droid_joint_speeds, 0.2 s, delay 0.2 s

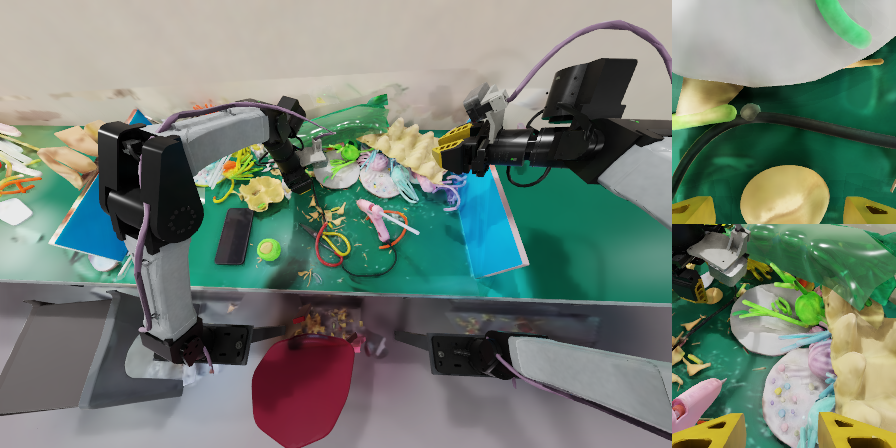R joints -1 86 68 -29 -48 -37, 380 -196 225, 47 74 -48, 84 -55 -1, 29. L joints -20 131 106 -57 7 42, 436 127 25, 8 -16 -98, -89 -45 0, 50. Camera 57 -3 550, 42 3 -91, 4 -100 -2

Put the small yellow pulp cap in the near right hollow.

[0.00, 0.00, 0.00, 0.00, 0.00, 0.00, 0.69, 0.01, -0.01, 0.00, 0.00, 0.00, 0.01, 0.46]
